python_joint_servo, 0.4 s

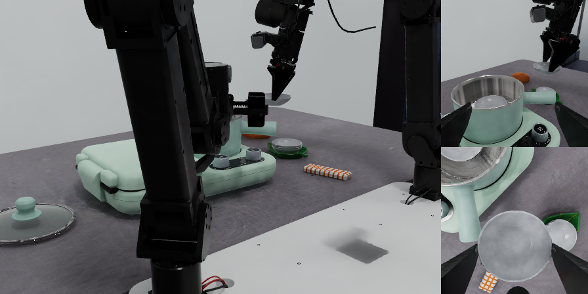R joints 15 96 92 -73 -5 -27, 335 -206 179, 17 13 -98, 66 -75 2, 78. L joints -51 72 16 58 -5 2, 245 30 194, 69 -72 -1, -72 -69 0, 87. Camera -440 593 361, 75 -61 -27, -63 -78 0
right.servo_j([0.254, 1.671, 1.604, -1.279, -0.084, -0.473])
right.gripper.move(0.078)
left.servo_j([-0.885, 1.265, 0.279, 1.007, -0.090, 0.033])
left.gripper.move(0.087)

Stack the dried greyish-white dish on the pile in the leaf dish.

right.servo_j([0.136, 1.650, 1.502, -1.194, -0.097, -0.454])
right.gripper.move(0.065)
left.servo_j([-0.885, 1.264, 0.278, 1.006, -0.090, 0.033])
left.gripper.move(0.088)
